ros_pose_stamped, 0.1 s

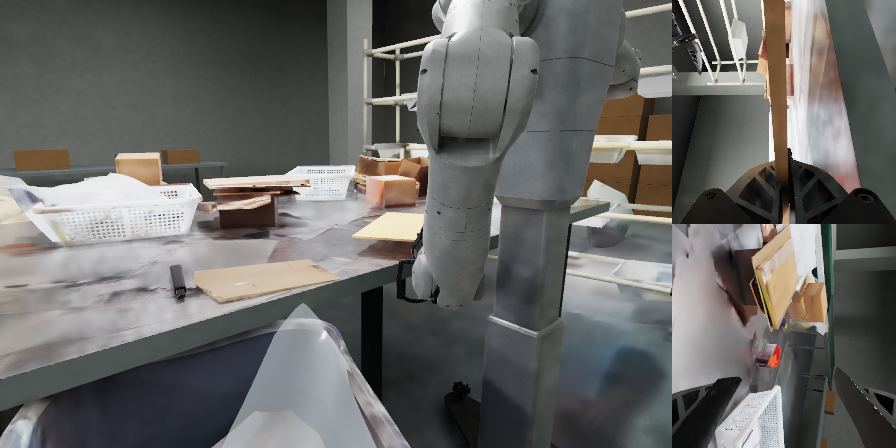R 498 -223 333, 67 66 -34, 24 24 94, 71. L 170 113 46, 76 -64 0, 0 0 -100, 1. Camera -381 778 266, 78 -59 -21, -61 -80 -2
right_pose: {position: {x: 0.4977, y: -0.2227, z: 0.3326}, orientation: {x: 0.316, y: 0.756, z: 0.530, w: 0.221}}
right_gripper: {position: 0.0713}
left_pose: {position: {x: 0.1702, y: 0.1133, z: 0.0456}, orientation: {x: -0.298, y: 0.641, z: -0.641, w: 0.298}}
left_gripper: {position: 0.0009}

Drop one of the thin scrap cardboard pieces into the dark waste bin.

right_pose: {position: {x: 0.4977, y: -0.2226, z: 0.3325}, orientation: {x: 0.316, y: 0.755, z: 0.530, w: 0.221}}
right_gripper: {position: 0.0719}
left_pose: {position: {x: 0.1905, y: 0.1479, z: 0.0744}, orientation: {x: -0.331, y: 0.625, z: -0.624, w: 0.332}}
left_gripper: {position: 0.0000}
